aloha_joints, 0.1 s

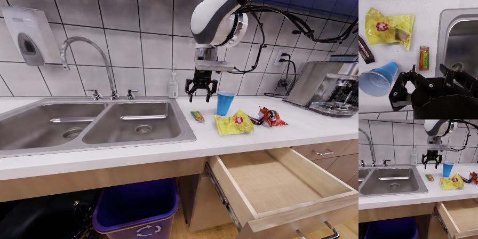R joints 10 48 6 -68 -5 117 18, 735 185 274, 0 0 -100, 6 100 0, 80. Camera 250 410 441, 86 -23 -46, -24 -97 5
[0.172, 0.846, 0.111, -1.192, -0.093, 2.034, 0.321, 0.92]

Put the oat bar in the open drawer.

[0.174, 0.895, 0.106, -1.214, -0.096, 2.107, 0.332, 0.92]
